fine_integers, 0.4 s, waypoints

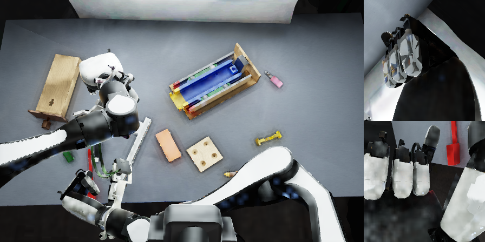R 251 235 79, 49 3 -87, 4 -100 -1, 43, tips 38 105 70, 40 38 78, 25 72 4, 39 72 -9, 55 69 -26. L 468 186 130, 28 -43 -86, 85 52 2, 73, tips 24 -120 73, 30 -23 76, 17 -69 6, 32 -69 -7, 46 -70 -20. Camera 155 8 867, 29 2 -96, 0 -100 -2
25124,23495,7855,-30241,-590,-7877,4283,3820,10514,6991,3989,3821,7790,2505,7232,408,3947,7228,-865,5452,6883,-2557,46819,18648,12954,13015,23020,-3357,7328,2412,-11992,7267,2989,-2308,7560,1746,-6876,593,3159,-6903,-743,4587,-6973,-2045

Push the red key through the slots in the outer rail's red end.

22073,26812,6026,-29906,-2062,-7996,3856,3820,10514,6991,3989,3821,7790,2505,7232,408,3947,7228,-865,5449,6883,-2559,46824,18675,12952,13008,23023,-3356,7868,2431,-11935,7268,2990,-2316,7558,1744,-6876,591,3156,-6903,-746,4588,-6973,-2045
